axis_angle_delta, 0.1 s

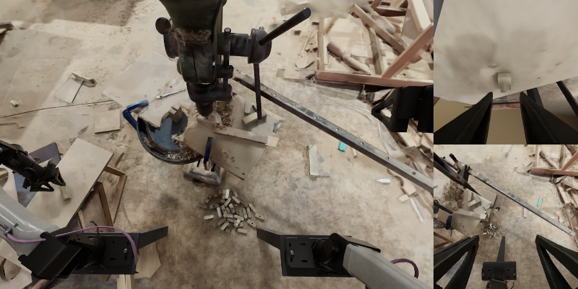R 274 -359 315, 48 -2 -88, -2 -100 1, 90. L 195 639 -178, -36 -18 -92, 48 -88 -2, 42. Camera 96 -15 612, 35 0 -94, 1 -100 1

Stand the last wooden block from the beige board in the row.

right position: 0.0 0.0 0.0
left position: -0.3 0.3 -1.4; rotation: -0.28 -0.22 0.94 1.6; gripper: 4.2
